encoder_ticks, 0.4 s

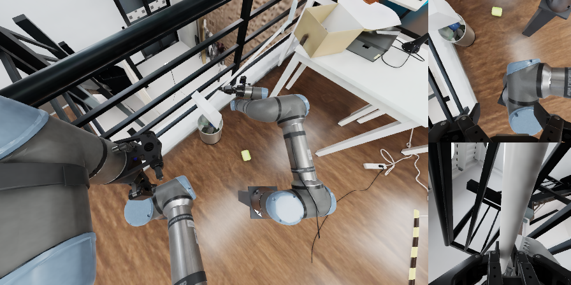R joints -82 -170 -60 46 164 62, 731 -55 601, 15 99 -2, 41 -8 -91, 21. L joints -65 -34 -112 -124 90 92, 122 188 922, 0 0 -100, -92 -38 0, 87. Camera 78 -7 1322, 33 0 -94, -1 -100 0
1115,116,1370,2574,3909,2752,21,1304,1657,777,638,3071,3090,87

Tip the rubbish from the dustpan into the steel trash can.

1103,110,1397,2550,3921,2751,0,1304,1657,777,638,3071,3090,87
